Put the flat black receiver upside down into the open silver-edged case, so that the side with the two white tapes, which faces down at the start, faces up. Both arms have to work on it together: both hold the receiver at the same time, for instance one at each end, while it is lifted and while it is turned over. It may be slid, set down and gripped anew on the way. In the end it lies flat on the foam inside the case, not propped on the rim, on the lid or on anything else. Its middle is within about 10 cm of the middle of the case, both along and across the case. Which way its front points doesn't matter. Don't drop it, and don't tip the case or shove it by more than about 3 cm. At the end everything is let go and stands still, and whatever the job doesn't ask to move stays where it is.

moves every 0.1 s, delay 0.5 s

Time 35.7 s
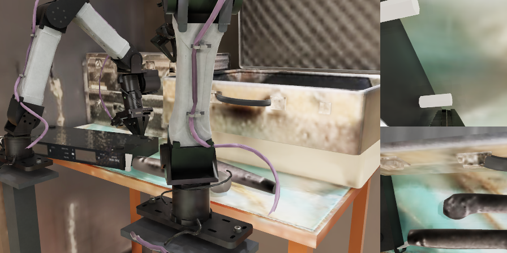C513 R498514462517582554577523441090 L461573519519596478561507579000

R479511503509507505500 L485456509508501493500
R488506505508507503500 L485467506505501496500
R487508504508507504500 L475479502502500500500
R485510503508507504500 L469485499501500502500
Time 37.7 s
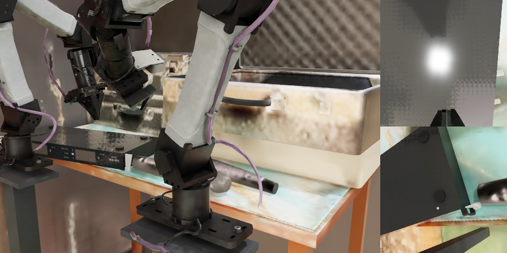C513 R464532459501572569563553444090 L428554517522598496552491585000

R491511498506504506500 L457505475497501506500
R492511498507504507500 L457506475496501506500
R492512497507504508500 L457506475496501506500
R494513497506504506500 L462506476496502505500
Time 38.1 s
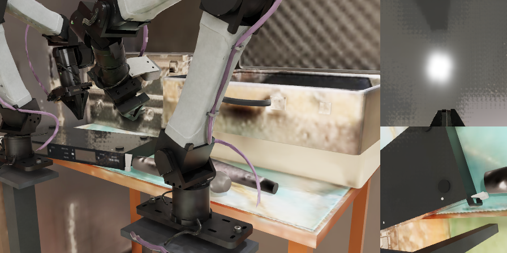C513 R460535458498570571561557445090 L416553514518598498548493587000

R494511497506504507500 L462506475497503505500
R494511497506504508500 L461507475497503505500
R496512496505503507500 L466507476497503504500
R496513495505503508500 L466508476497504504500
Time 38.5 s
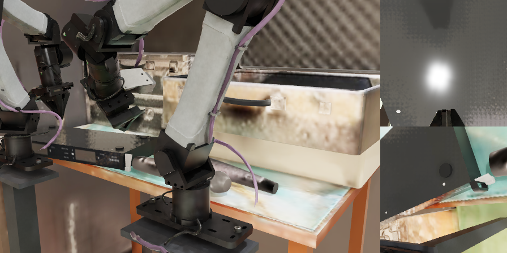C513 R455540455493568573557563447090 L402553511514599500543494590000

R495512495506503509500 L465509476497504504500
R496510496505503508500 L470508479497504503500
R496511497505503508500 L471509480497505503500
R496509498505504509500 L472509482498506503500
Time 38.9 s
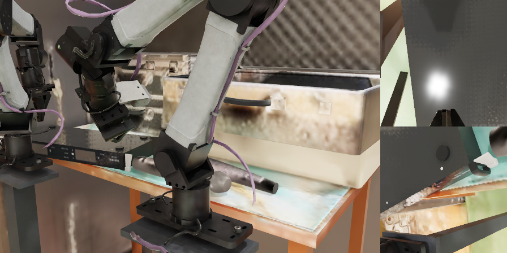C513 R452546452488566574552568449090 L388554506508600501537495593000

R497511496505503508500 L472510483498504503500
R500508499504503506500 L481509488499505503500
R502504502503504503500 L485508491499506502500
R503501504503504501500 L487508492500505502500
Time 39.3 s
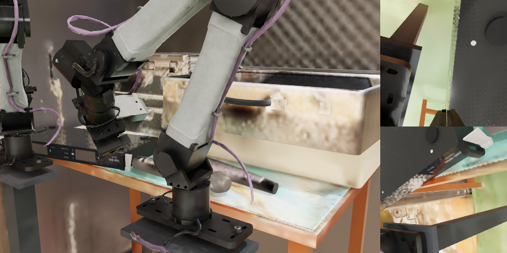C513 R450550449482563575548572450090 L378555503505600501534497594000

R504501503503503500500 L486509492500503502500
R505501503502503499500 L488508493500502502500
R506502502502503498500 L491508493
R506502502502503498500 L492507493
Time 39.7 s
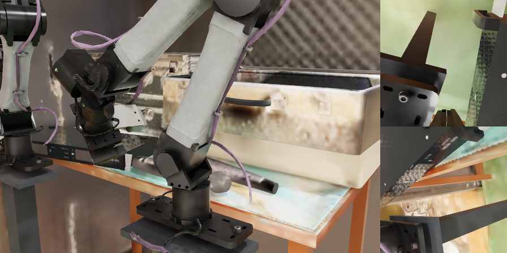C513 R448553447477560576542577451090 L370556499503600500534499594000

R506503502502503498500 L493507493
R506502502502502497500 L493507493499501501500
R506503502502502497500 L494506494
R506503502502502497500 L496506495
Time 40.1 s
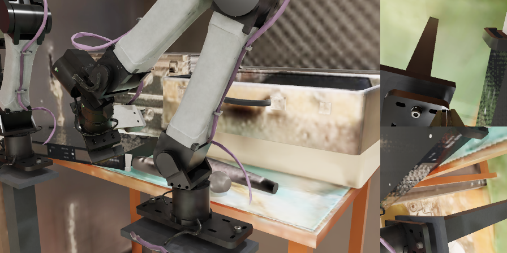C513 R447553448477559577539578452090 L365557498501600500535499594000

R506503502502502497500 L498505496
R506503502502502497500 L500504496
R506503502502502497500 L501504496
R506503501502502497500 L501504496
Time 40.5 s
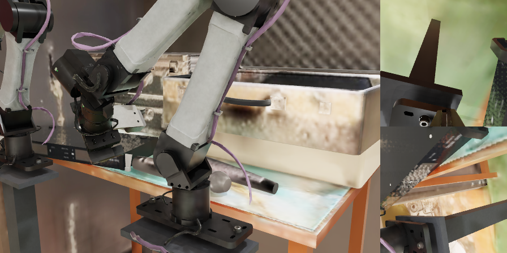C513 R447553448477559577539578451090 L362558497501600500535500594000

R505503501 L501504496
R503501500 L501504496
L501504496
L502504496
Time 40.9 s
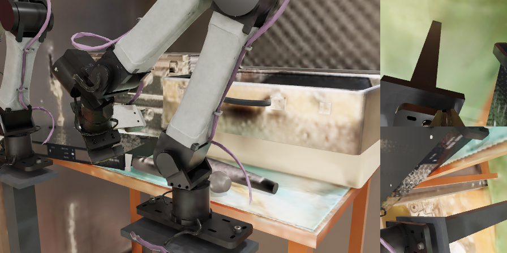C513 R447552448477559577539579452090 L361558497500600500535500594000

L501502497
hold
hold
hold
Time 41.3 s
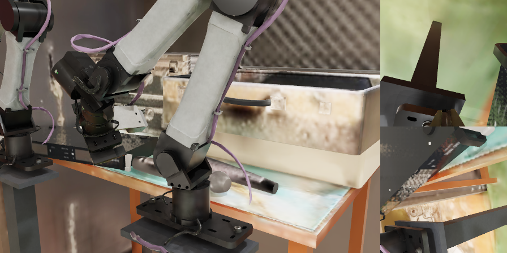C513 R448553448479558579539579452090 L361558496500600500535500594000

hold
hold
hold
hold
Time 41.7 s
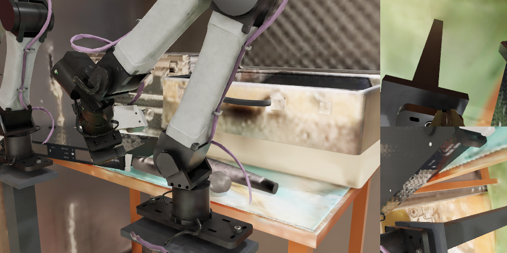C513 R448553448479558579539579452090 L362559496501600499536501593000

hold
hold
L506512504500502500500
L511525509500503500500
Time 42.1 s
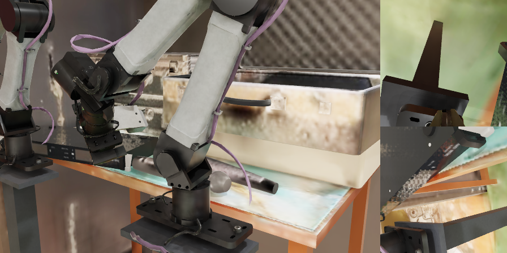C513 R449553448480558579540579452090 L361559496500600499536500593000

L514531513500503500500
L511529518
L505525521502499502500
L502523522503497502500
L503516526503497502500
L504510530503498502500
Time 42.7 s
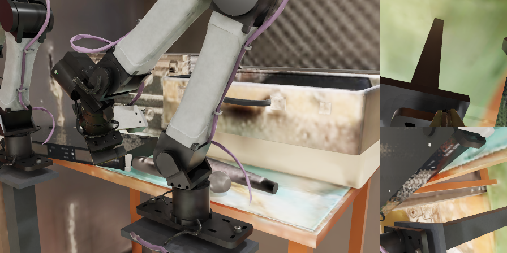C513 R449553448480558579540578452090 L364564496501600498539501592000

L507504539503501502500
L509501545502502501500
L507497543503501501500
L510497550506503500500
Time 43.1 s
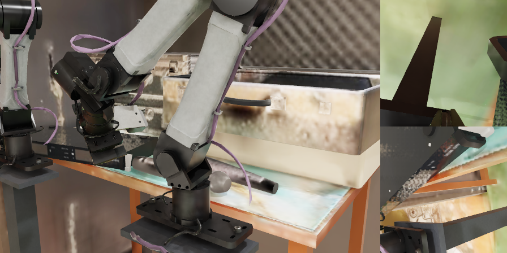C513 R449553448480558579540578452090 L368573501501600497542502591000

L512497554507504499500
L512497553508505499500
L513497556508506498500
L514497556508507498500
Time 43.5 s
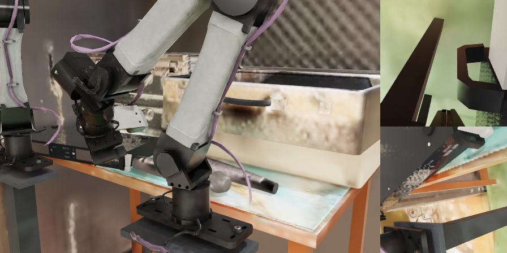C513 R449553448480558579540578452090 L371575507499600493546507589000

L515498557508507497500
L515498556509507497500
L515499551508507497500
L515499549508507497500
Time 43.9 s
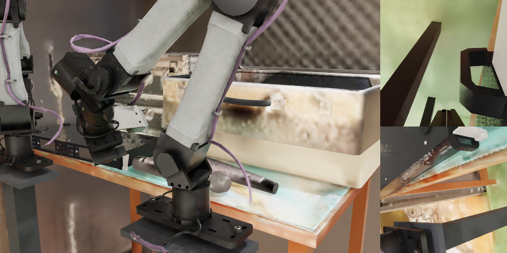C513 R449553448480558579540578452090 L374575518497600492553508585000

L515499546507507497500
L515499543507507496500
L513499536507505496500
L513500531506504496500
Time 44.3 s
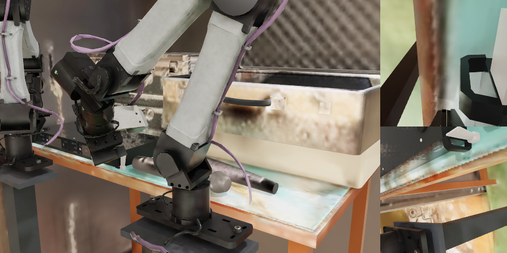C513 R449553448480558579540578452090 L376575528497600492559508580000

L509497516506503496500
L505495506506502497500
L503489499506502497500
L501483494505501497500
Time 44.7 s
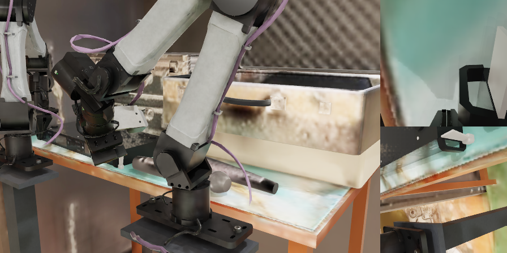C513 R449553448480558579540578452090 L378574538496600494565507575000

L501467495503501497500
L501456495
L504456496499501497500
L506459497
